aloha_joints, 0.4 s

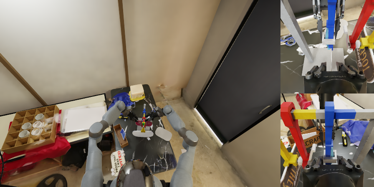R joints 4 63 -52 43 40 -2 -67, 641 -70 210, 6 77 -64, 100 -8 -1, 37. L joints -11 -73 70 -36 -42 6 67, 638 1 182, -4 -57 -82, -100 7 0, 29. Camera -47 -12 1398, 66 -1 -75, -1 -100 1
[-0.200, -1.282, 1.214, -0.634, -0.735, 0.109, 1.173, 0.28, 0.073, 1.105, -0.906, 0.756, 0.707, -0.040, -1.169, 0.36]

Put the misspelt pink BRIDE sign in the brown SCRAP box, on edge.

[-0.184, -1.304, 1.217, -0.611, -0.732, 0.101, 1.163, 0.29, 0.073, 1.105, -0.906, 0.756, 0.707, -0.040, -1.169, 0.00]
